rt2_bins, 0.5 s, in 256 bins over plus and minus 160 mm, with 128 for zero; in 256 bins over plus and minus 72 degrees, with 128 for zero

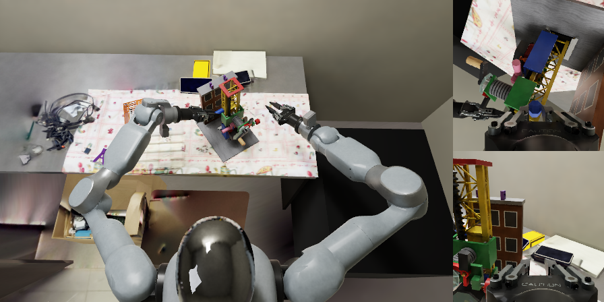R 688 -214 208, 75 59 -30, 63 -78 2, 25. L 657 13 196, 28 -85 -45, 78 47 -40, 21. Camera -1 -19 1221, 43 -1 -90, -2 -100 0

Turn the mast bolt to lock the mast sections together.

0 128 128 128 128 128 128 191 127 126 129 157 85 121 255
